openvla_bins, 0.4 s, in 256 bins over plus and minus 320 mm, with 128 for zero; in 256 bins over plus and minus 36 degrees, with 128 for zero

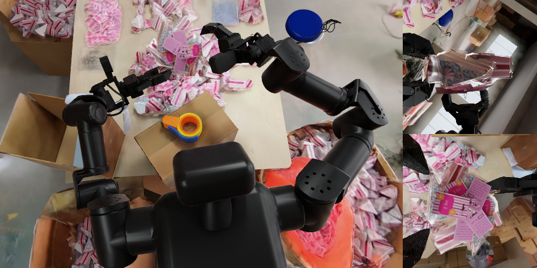R 3 -298 918, -63 -25 73, -29 -81 -52, 95. L -115 -230 953, 89 -43 15, 37 48 -79, 30. Camera 1342, 0 -31 -95

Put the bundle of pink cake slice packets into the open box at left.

134 130 120 128 128 128 254 128 128 128 128 128 128 0
